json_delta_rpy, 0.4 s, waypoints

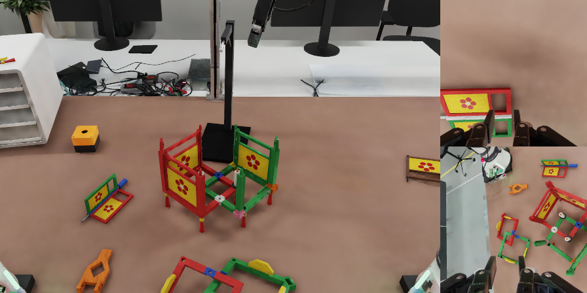R 307 -81 515, -47 32 -83, 85 -10 -52, 28. L 183 855 81, -32 -15 -94, 41 -91 0, 24. Camera -502 0 817, 81 -1 -59, 0 -100 1

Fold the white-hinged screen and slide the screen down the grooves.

{"right": {"position": {"x": -16.9, "y": 24.0, "z": -8.5}, "rotation": {"roll": 0.4, "pitch": 0.9, "yaw": -0.7}}, "left": {"position": {"x": 0.6, "y": -0.5, "z": 0.4}, "rotation": {"roll": 0.2, "pitch": 0.0, "yaw": 0.2}, "grip": 0.29}}
